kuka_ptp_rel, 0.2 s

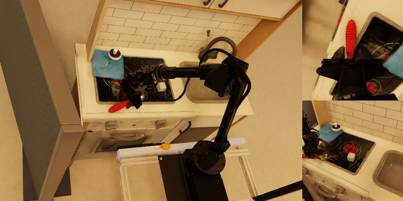R joints 37 21 31 1 35 99, 237 173 94, 2 0 -100, 89 45 2, 34. Camera -213 495 916, 44 -40 -80, -17 -92 36

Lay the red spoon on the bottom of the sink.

PTP_REL {A1 0.02, A2 1.45, A3 0.19, A4 0.00, A5 -1.65, A6 0.14}
GRIP(28.4)
